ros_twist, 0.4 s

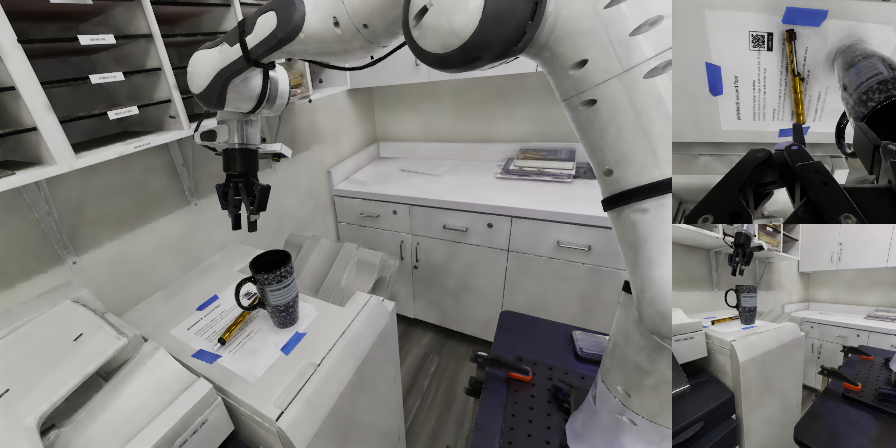R 683 -36 206, -5 32 -95, -100 -2 5, 43. Camera 158 400 510, 49 -74 -45, -86 -49 -13

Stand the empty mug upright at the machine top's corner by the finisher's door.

twist: {linear: {x: -0.045, y: 0.040, z: 0.008}, angular: {x: -0.33, y: 0.01, z: -0.05}}
gripper: {position: 0.044}
